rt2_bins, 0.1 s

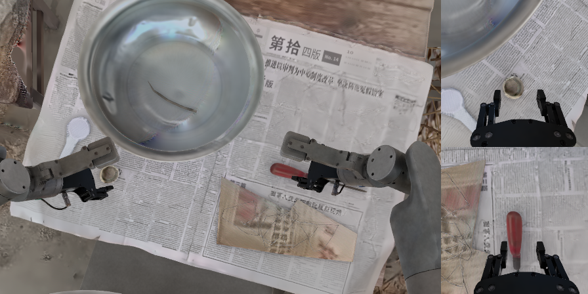R 423 -182 54, -1 49 -87, 100 0 -1, 41. L 283 194 70, 29 -35 -89, -76 -65 1, 51. Camera 234 -70 1137, 16 5 -99, 31 -95 0

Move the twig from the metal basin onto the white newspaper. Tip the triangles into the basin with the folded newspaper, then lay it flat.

0 125 123 130 130 128 127 84 129 127 139 126 127 120 63
